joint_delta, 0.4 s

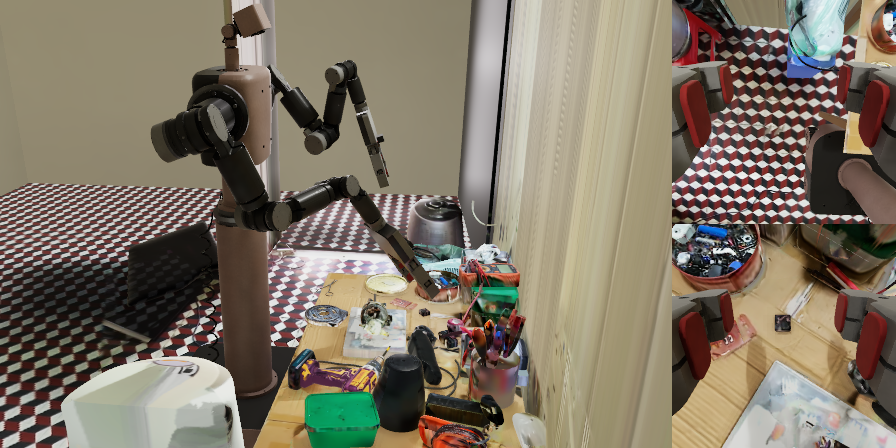R joints -70 104 -148 71 -8 -63 -148, 565 -70 102, 50 29 -81, 49 -87 0, 106. L joints -128 -95 112 -127 -5 147 -27, 431 413 288, 32 -1 -95, -1 -100 0, 106. Camera 484 -1778 915, -10 93 -34, 99 10 0

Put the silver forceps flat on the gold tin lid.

R500497498518502486499499 L502500501499500499499500
